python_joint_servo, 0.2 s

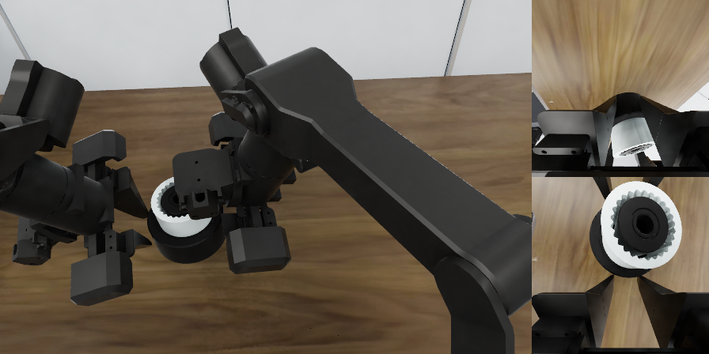R joints 31 113 108 -65 -15 -68, 366 21 95, 15 39 -91, 96 16 23, 34. L joints -12 92 84 -61 15 -112, 347 129 99, 28 -32 -91, 96 17 23, 34. Camera 61 -51 534, 63 5 -77, 0 -100 -7
right.servo_j([0.542, 1.977, 1.892, -1.137, -0.257, -1.192])
right.gripper.move(0.034)
left.servo_j([-0.204, 1.613, 1.459, -1.060, 0.264, -1.954])
left.gripper.move(0.034)

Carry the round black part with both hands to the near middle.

right.servo_j([0.510, 1.955, 1.849, -1.113, -0.298, -1.234])
left.servo_j([-0.237, 1.630, 1.468, -1.038, 0.287, -1.976])
left.gripper.move(0.035)
